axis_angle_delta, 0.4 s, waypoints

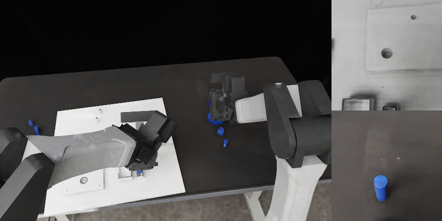R 470 -256 27, 78 -1 -62, -1 -100 -1, 30. L 295 25 50, 62 10 -78, 3 -99 -10, 11. Camera -117 0 707, 68 -9 -73, -14 -99 -1

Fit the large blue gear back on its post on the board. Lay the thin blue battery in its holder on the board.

right position: 0.0 0.0 0.0; gripper: 0.0
left position: 0.2 0.1 -0.3; rotation: 0.06 -0.71 0.70 0.8; gripper: 0.0
